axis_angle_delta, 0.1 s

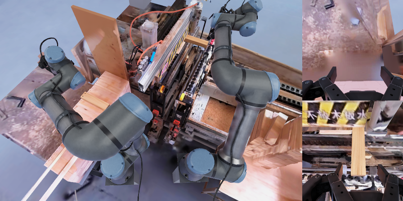R 787 -397 389, 28 50 -82, 88 -48 0, 70. L 459 513 383, 22 36 -91, 86 -51 0, 87. Camera -132 11 1172, 49 0 -87, -4 -100 -2

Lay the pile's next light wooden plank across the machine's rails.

right position: -0.1 -0.1 0.3; rotation: -0.43 -0.90 0.06 0.2; gripper: 7.0
left position: 0.0 0.0 0.0; rotation: 0.02 -0.99 0.14 0.1; gripper: 8.8
